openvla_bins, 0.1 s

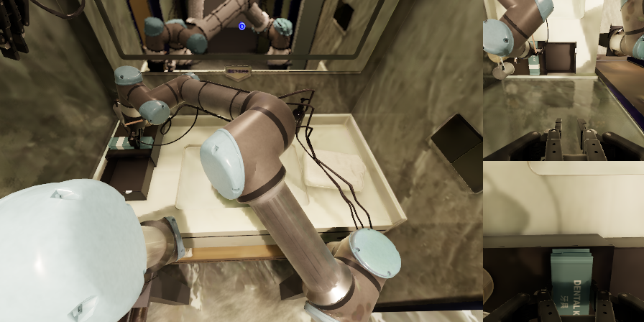R -426 -77 861, -28 59 76, 4 80 -60, 48. L -437 -217 400, -39 56 73, 5 80 -60, 24. Camera 751, 2 -60 -80

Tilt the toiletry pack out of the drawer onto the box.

128 128 128 128 128 128 39 128 128 128 128 128 128 70
